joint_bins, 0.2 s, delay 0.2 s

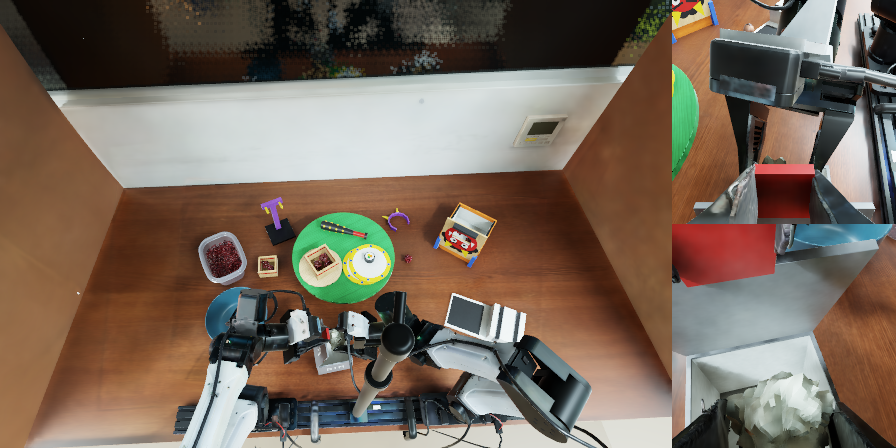R joints 45 73 21 15 -32 -22, 152 41 105, 8 86 -51, 100 -9 0, 44. L joints -10 43 29 -43 58 54, 142 77 184, 14 -88 -45, -99 -16 0, 26. Camera -106 41 1012, 55 0 -83, -3 -100 -2

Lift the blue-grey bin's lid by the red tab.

128 128 128 128 128 128 168 128 128 128 128 128 128 61
